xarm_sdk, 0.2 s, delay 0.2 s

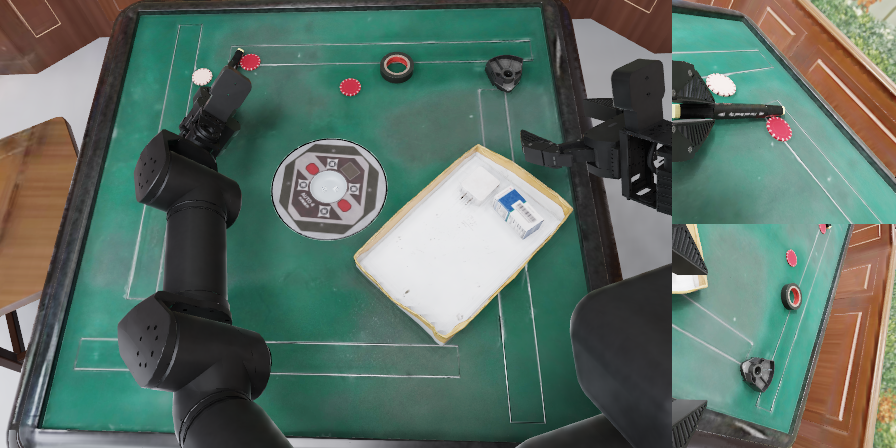R 477 -231 118, 80 13 -59, 16 -99 0, 108. L 776 246 26, 83 -12 -55, -50 -62 -61, 15. Camera 75 197 848, 43 -9 -90, -31 -95 -6
right.set_servo_cartesian([477.2, -230.8, 118.1, 180.0, -53.7, 9.2])
right.set_gripper_position(850)
left.set_servo_cartesian([775.7, 246.3, 25.6, -132.2, -34.7, -70.7])
left.set_gripper_position(118)

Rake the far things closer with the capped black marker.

left.set_servo_cartesian([763.4, 230.7, 21.0, -132.8, -33.9, -76.2])
left.set_gripper_position(0)
